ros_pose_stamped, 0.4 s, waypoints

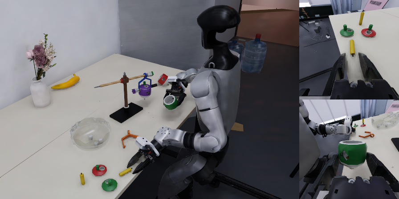R 181 2 87, -17 95 -28, 97 11 -22, 60. L 153 353 10, 31 85 -42, 94 -35 0, 32. Camera -264 889 718, 46 -72 -52, -84 -54 0
right_pose: {position: {x: 0.1815, y: 0.0020, z: 0.0869}, orientation: {x: -0.580, y: -0.550, z: -0.330, w: 0.502}}
right_gripper: {position: 0.0600}
left_pose: {position: {x: 0.1530, y: 0.3530, z: 0.0101}, orientation: {x: -0.692, y: -0.482, z: -0.441, w: 0.307}}
left_gripper: {position: 0.0316}

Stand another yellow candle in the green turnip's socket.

right_pose: {position: {x: 0.1814, y: 0.0020, z: 0.0866}, orientation: {x: -0.581, y: -0.550, z: -0.329, w: 0.502}}
right_gripper: {position: 0.0455}
left_pose: {position: {x: 0.1532, y: 0.3548, z: 0.0095}, orientation: {x: -0.691, y: -0.483, z: -0.442, w: 0.307}}
left_gripper: {position: 0.0000}
